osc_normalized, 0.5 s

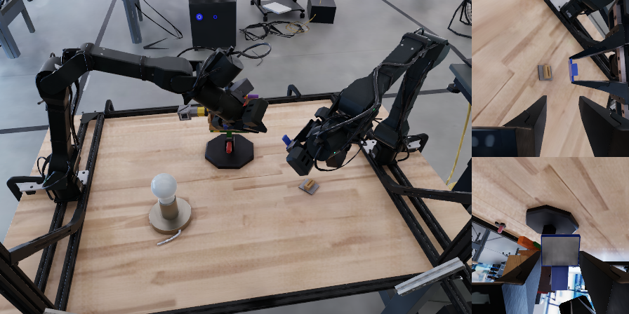R -51 -147 166, 58 44 -69, -73 65 -20, 33. L -28 -60 208, -7 -75 -66, -70 -43 56, 28. Camera -659 95 726, 72 -11 -69, -15 -99 0

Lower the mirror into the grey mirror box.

[0.000, 0.000, 0.000, 0.000, 0.000, 0.000, 1.00, -0.017, -0.093, -0.009, 0.026, 0.079, 0.029, 0.32]
